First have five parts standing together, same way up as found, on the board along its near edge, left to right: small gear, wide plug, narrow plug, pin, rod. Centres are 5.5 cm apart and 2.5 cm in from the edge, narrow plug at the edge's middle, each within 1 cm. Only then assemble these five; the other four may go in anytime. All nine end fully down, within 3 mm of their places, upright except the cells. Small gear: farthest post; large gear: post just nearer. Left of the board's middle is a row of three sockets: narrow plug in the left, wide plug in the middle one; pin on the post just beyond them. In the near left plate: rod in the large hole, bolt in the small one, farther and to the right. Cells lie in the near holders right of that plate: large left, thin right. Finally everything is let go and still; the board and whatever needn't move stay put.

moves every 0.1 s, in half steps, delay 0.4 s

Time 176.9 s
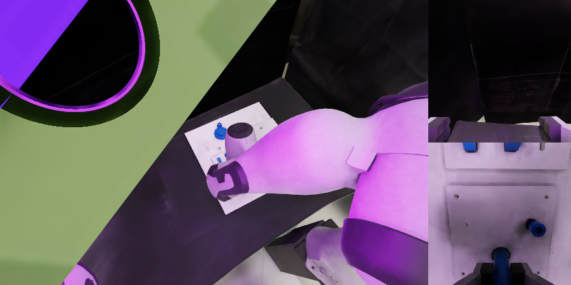C563 R524694311511598483589498545015e550547264 L423581282451553570583503556078e509541156

R499494502
R499494502
R499494502
R499494502
R499478502501500503515
R499462502501500503515
R504420500501500503514
R509384494
R562384480
R616400466494504506500
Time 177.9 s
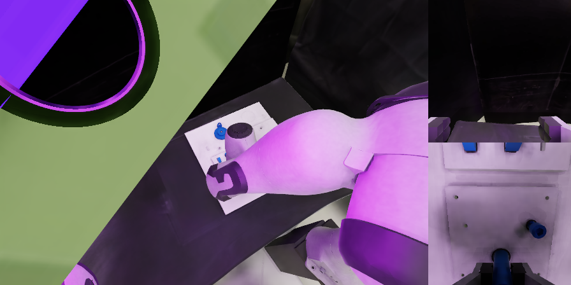C563 R524693312510598483589498545031e553546264 L423581282451553570583503556078e509541156

R664444456490506508500
R688476452489506510500e777480529
R669516452490506513508
R638546457494504513508
R580568463498500511505
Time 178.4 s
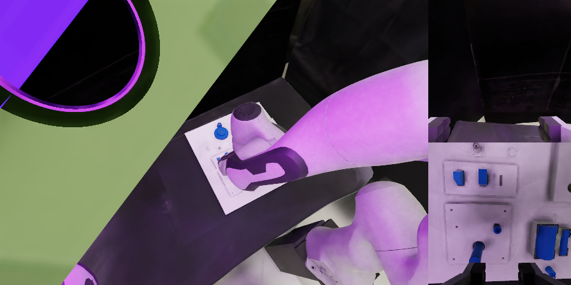C563 R536676320515598489588492547029e575538267 L423581282451553570583503556078e509541156

R543584468
R520580475503494495500
R514576485508492486500e266532493
R518570490508490484500e294536494
R521564489506490483500e332540501
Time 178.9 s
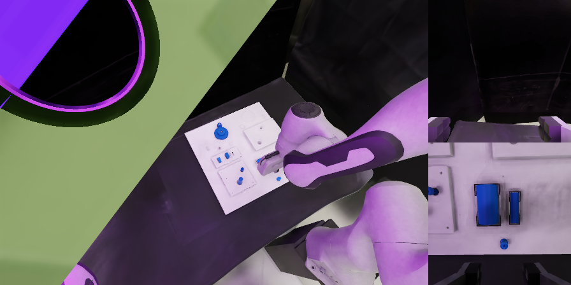C563 R560681316502598482591506541037e595536271 L423581282451553570583503556078e509541156

R524550492502492482500
R519532496500494486500
R511516497498496492500
R505508496
R501506494
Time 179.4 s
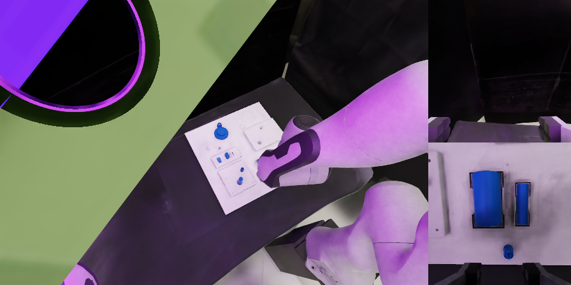C563 R561690314504599486590502543037e572539271 L423581282451553570583503556078e509541156

R501506491
R501506491
R501506494
R503504495
R502502497
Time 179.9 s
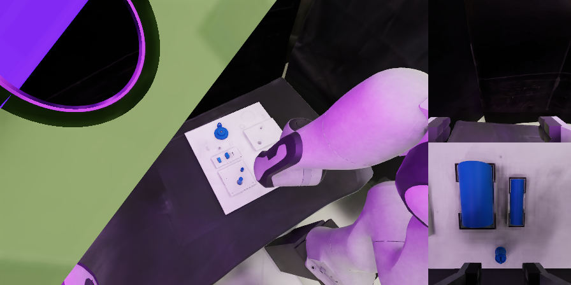C563 R562691315507599486590500544037e566541272 L423581282451553570583503556078e509541156

hold
hold
hold
R498512499
R500524500
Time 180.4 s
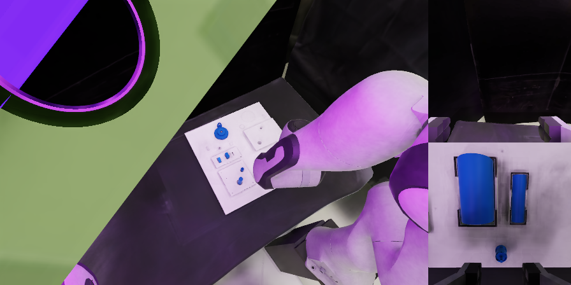C563 R562692314508599486590499545037e565541272 L423581282451553570583503556078e509541156

R501536503
R505542508
R504536512
R505530515505498496500
R504518517507498497500
R502510515507498497500
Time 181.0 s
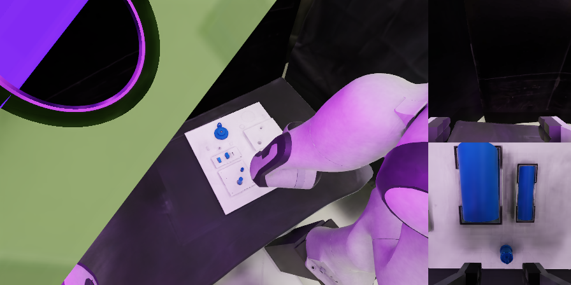C563 R562696312506598484590502544037e561543274 L423581282451553570583503556078e509541156

R502504515506498499500
R500500514
R501498513
R501498513
R501498510
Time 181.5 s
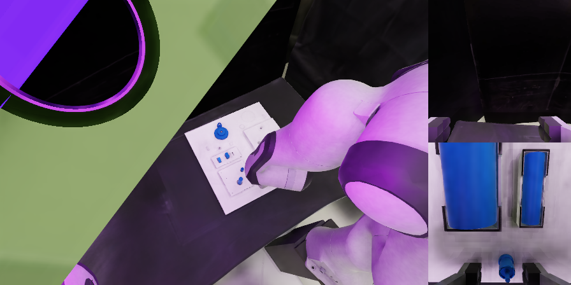C563 R562700312508598483590501544037e556547277 L423581282451553570583503556078e509541156

R500498507
hold
hold
hold
hold
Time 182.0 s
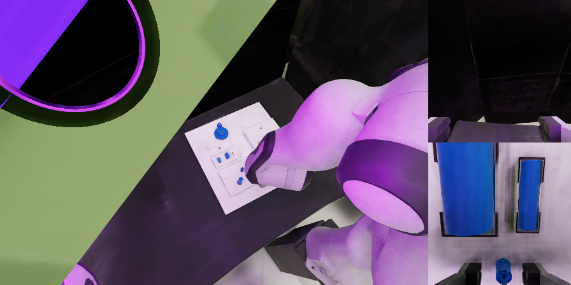C563 R562700314508599485589500545037e556547277 L423581282451553570583503556078e509541156

R500500500500500500470
R500500500500500500470
R500500500500500500485
hold
hold
hold
